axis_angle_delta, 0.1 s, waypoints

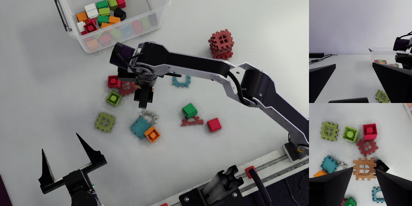R 336 38 52, 5 6 -100, 86 -52 1, 52. L 239 304 196, 100 5 -7, 5 -100 -2, 88. Camera -57 186 1381, 24 -11 -96, -41 -91 0

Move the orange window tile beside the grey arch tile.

right position: -3.0 -2.2 -2.9; rotation: 0.03 -0.09 -1.00 0.6; gripper: 3.4
